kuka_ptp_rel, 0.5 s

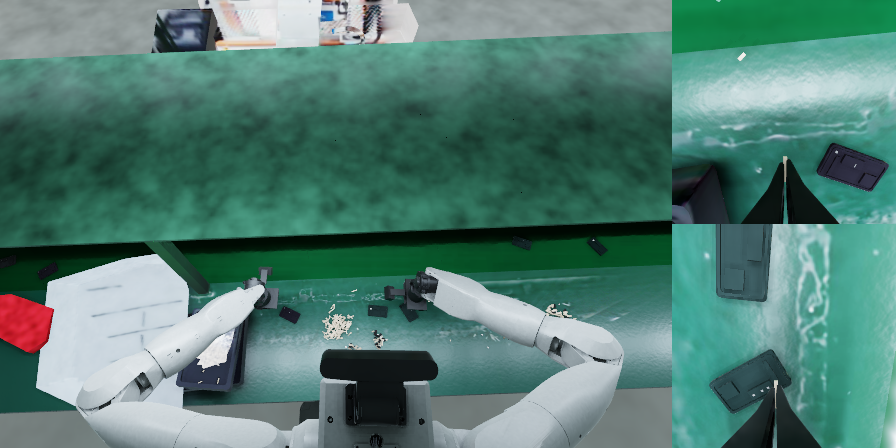R joints -57 -55 90 107 -10 -47 48, 461 -166 39, 1 15 -99, 100 0 1, 2. L joints 33 69 -63 -111 120 42 -54, 453 320 52, 15 -2 -99, -4 -100 1, 2. Camera 54 49 1387, 47 3 -88, 1 -100 -2

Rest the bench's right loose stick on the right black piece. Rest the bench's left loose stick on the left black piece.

R: PTP_REL {A1 2.03, A2 -0.94, A3 0.24, A4 1.30, A5 0.05, A6 -0.02, A7 -2.22}
R: GRIP(0.0)
L: PTP_REL {A1 4.01, A2 -3.54, A3 -9.17, A4 -2.66, A5 -5.53, A6 -0.05, A7 1.17}
L: GRIP(0.0)
